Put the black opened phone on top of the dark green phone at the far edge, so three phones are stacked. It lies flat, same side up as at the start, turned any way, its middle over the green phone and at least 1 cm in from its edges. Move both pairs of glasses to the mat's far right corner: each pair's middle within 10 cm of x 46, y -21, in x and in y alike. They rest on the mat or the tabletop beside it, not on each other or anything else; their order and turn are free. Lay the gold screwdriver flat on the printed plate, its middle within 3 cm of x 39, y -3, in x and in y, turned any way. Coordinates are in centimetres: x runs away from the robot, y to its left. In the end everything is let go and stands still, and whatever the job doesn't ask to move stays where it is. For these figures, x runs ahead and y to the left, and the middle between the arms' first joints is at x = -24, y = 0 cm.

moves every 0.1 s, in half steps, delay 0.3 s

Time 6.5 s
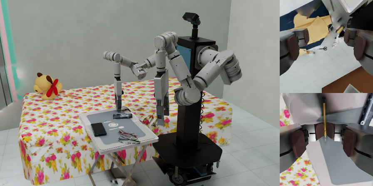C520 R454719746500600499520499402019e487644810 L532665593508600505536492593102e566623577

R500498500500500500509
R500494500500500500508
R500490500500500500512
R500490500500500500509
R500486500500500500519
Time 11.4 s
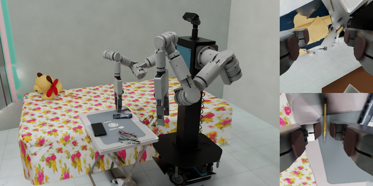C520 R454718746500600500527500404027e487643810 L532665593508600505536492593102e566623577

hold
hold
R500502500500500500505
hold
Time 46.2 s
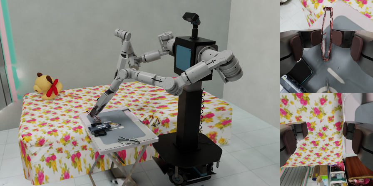C520 R445682786474597495516499401101e481633846 L410711701446580525544501590019e544628638

L502516501500500500521
L502504501500500500521
L500498500500500500518
L500498500500500500511
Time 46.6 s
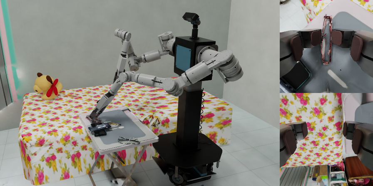C520 R445682786474597495516499401101e481633846 L410716701446580525544502590033e545629639

L500486500
L500474500
L500460500
L500448500
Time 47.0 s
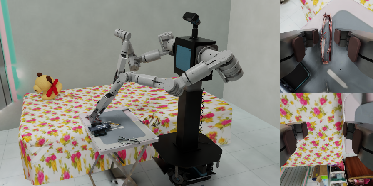C520 R445682786474597495516499401101e481633846 L410716701446580525544502590050e545629639

L498444499500500500509
L498444499500500500509
L497466501
L497488501
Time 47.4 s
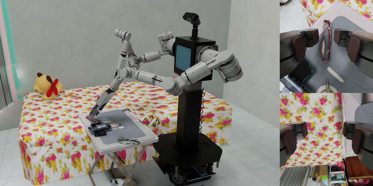C520 R445682786474597495516499401101e481633846 L410706701446581525544502590056e544627638

hold
hold
hold
hold
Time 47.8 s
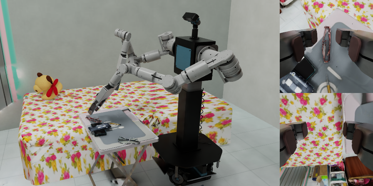C520 R445682786474597495516499401101e481633846 L410701701446580525544502590059e543625637

L504502501e501506498
L513504498497504501500e505516498
L527506495494508500500e511530498
L536508488489510500500e515540501
L544506480487510502500e521552501
L550504461485506501500e529562502
L553500441485502501500e535568502
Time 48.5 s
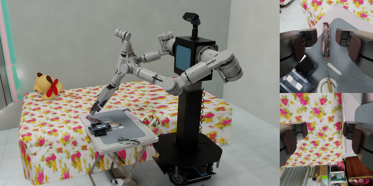C520 R445682786474597495516499401101e481633846 L415702700447581524549507587059e545631637

L558500415485500501500e542574502
L566500394485496501500e548576503
L577504368485488499500e554576505
L589508354487484495500e556572505
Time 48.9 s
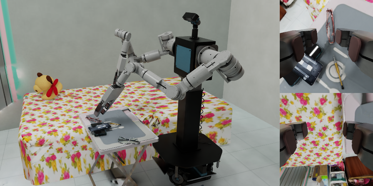C520 R445682786474597495516499401101e481633846 L426702686447583515551518584059e552644637

L602514348488480493500e557566508
L611520353490478492500e557560508
L623526361493476489500e557554508
L621526378495476490500e550544508
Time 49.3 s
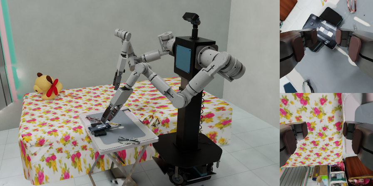C520 R445682786474597495516499401101e481633846 L444702655448585499542527586059e563658638

L606522402497480490500e544536507
L581518434498486493500e532524505
L547510464499492496500e520514503
L519506488e508506501
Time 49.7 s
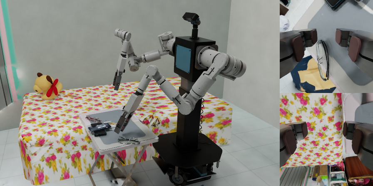C520 R445682786474597495516499401101e481633846 L469707628456589487530528591059e573667640

hold
hold
hold
hold
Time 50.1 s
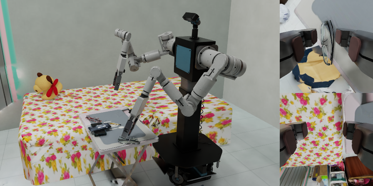C520 R445682786474597495516499401101e481633846 L475709624458590485527528592059e576670640

L501508498
L499514497
L501510498e506506460
L501510498e506504449
L500512494
L501508496
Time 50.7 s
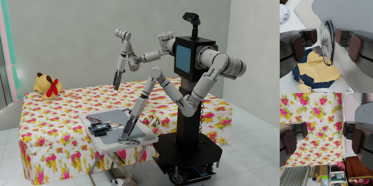C520 R445682786474597495516499401101e481633846 L476711623459590485526527593059e577671638

L500508500500498500500e505502470
L501512498e505502462
L500508494
L499506497
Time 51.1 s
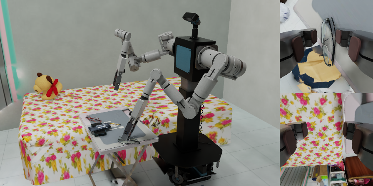C520 R445682786474597495516499401101e481633846 L476713623459590485526527593059e578671632

L500506500
L500506500e503500474
L500506500e503498469
L499502496
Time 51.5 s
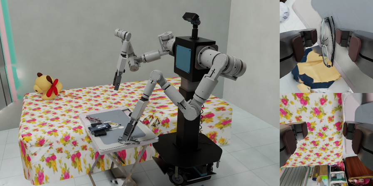C520 R445682786474597495516499401101e481633846 L475713622458589484526528592059e579672628

L500500500
L500500500
hold
hold
